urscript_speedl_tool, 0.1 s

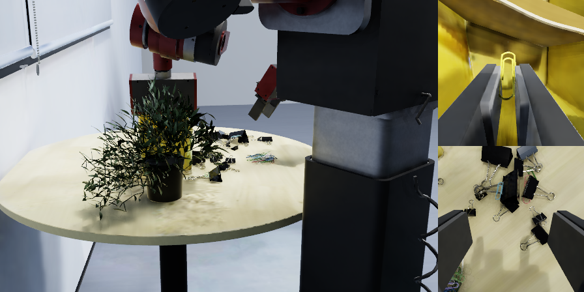R 114 319 1438, -48 85 22, 54 10 83, 60. L -128 327 1237, -1 98 20, 100 0 9, 10. Camera 411, 0 28 96, 100 0 0

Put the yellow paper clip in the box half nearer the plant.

speedl(in_tool([0.000, 0.000, 0.000, 0.00, 0.00, 0.00]), a=5) # right
rq_move(58) # right
speedl(in_tool([-0.010, -0.020, 0.074, 0.04, 0.01, -0.01]), a=5) # left
rq_move(247) # left
